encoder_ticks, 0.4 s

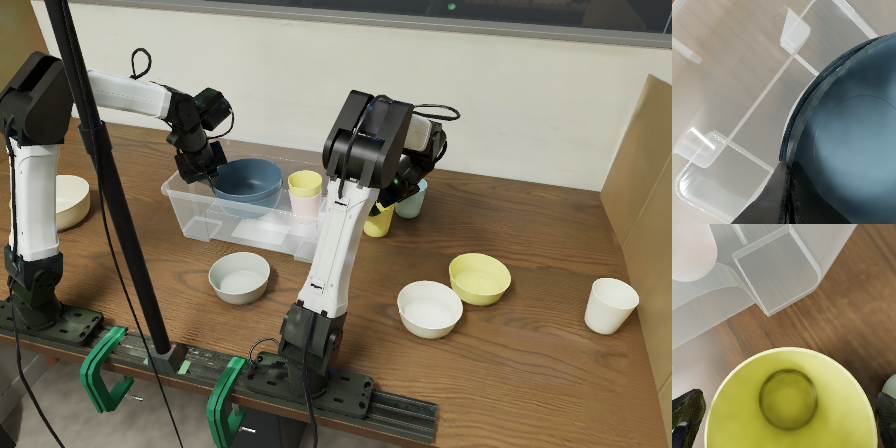R joints -13 122 91 -46 -32 -68, 459 -263 81, 29 49 -82, 85 -53 -1, 93. L joints -23 109 81 -42 -9 -59, 408 115 97, 36 4 -93, 58 -79 19, 3. Camera -438 -412 728, 76 21 -62, 27 -96 1
1905,3435,3085,1520,1679,1272,93,1783,3293,2965,1572,1941,1382,3

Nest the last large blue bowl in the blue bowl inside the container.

1905,3435,3085,1520,1679,1272,93,1781,3289,2947,1581,1923,1375,0
